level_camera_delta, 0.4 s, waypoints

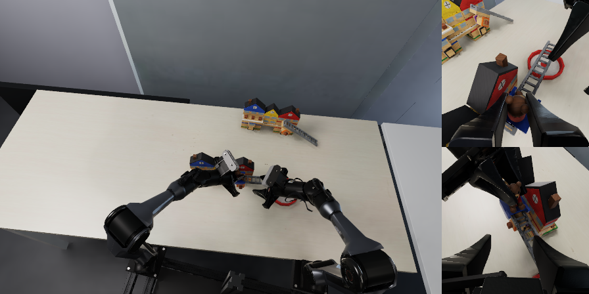R 168 882 369, -65 65 39, 52 0 85, 56. L 89 888 416, 71 59 37, 46 0 -89, 22. Camera 1056, 2 86 51, 100 -3 0

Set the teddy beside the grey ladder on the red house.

R500500500500500500501 L500507506498500501493
